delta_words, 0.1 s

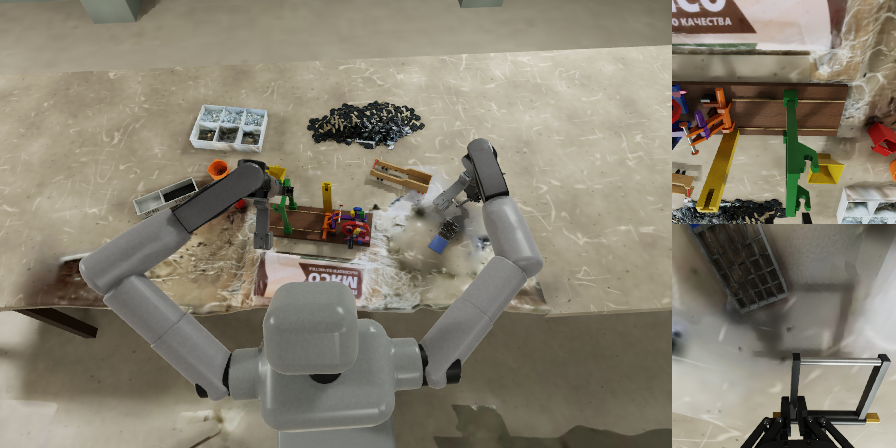R 434 1089 691, 24 96 14, -50 0 86, 6. L -161 915 602, 10 87 48, -99 5 11, 27. Camera 1145, -1 88 48, 100 1 0

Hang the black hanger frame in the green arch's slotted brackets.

R left 32 up 29 near 3 tipaway 5 ccw 4 tipleft 3 close 6 L up 23 near 9 tipnear 5 ccw 5 tipright 9 open 1
